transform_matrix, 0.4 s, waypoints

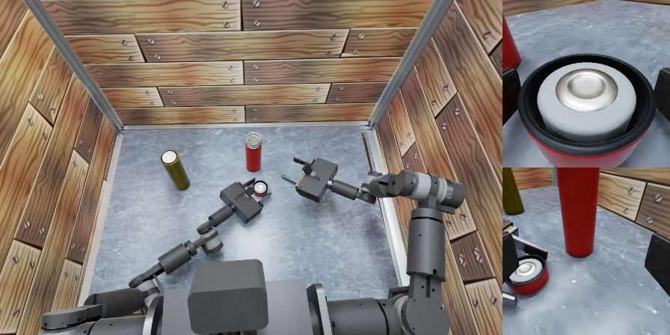R 538 -219 132, 59 76 -27, 79 -61 1, 85. L 513 -99 23, 61 -73 -31, -77 -64 0, 86. Camera 7 -35 1117, 49 -3 -87, -7 -100 -1
right matrix: 0.157 0.789 0.594 0.538 0.221 -0.615 0.757 -0.219 0.963 0.012 -0.271 0.132; gripper: 0.085
left matrix: 0.198 -0.768 0.608 0.513 -0.242 -0.640 -0.730 -0.099 0.950 -0.002 -0.313 0.023; gripper: 0.086

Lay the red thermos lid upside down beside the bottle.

right matrix: 0.150 0.792 0.592 0.539 0.220 -0.610 0.761 -0.219 0.964 0.016 -0.266 0.134; gripper: 0.086
left matrix: 0.203 -0.767 0.609 0.509 -0.235 -0.642 -0.730 -0.093 0.951 0.005 -0.310 0.038; gripper: 0.085
